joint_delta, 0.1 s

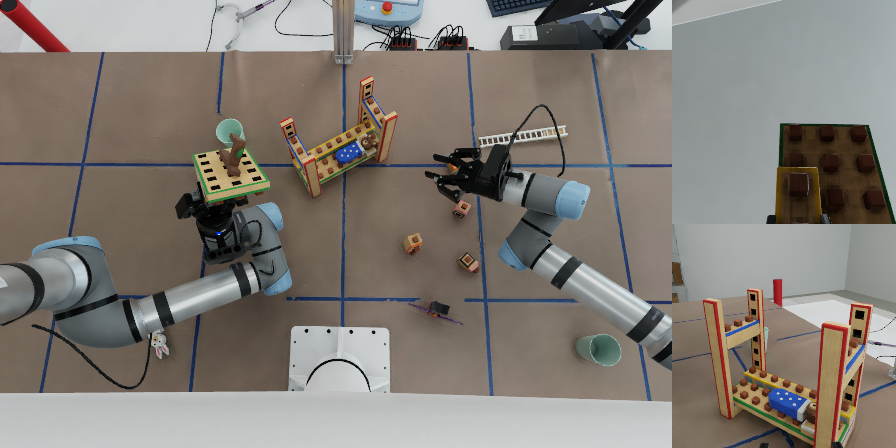R joints 43 -79 89 7 106 24, 507 -225 212, 43 81 -40, 88 -47 2, 46. L joints -26 -130 -72 -275 -72 87, 369 226 452, 11 -26 96, 32 -90 -28, 32. Camera 143 -10 1103, 24 2 -97, 1 -100 -2

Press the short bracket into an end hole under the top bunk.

R472429535373402588501 L500500500500500500468
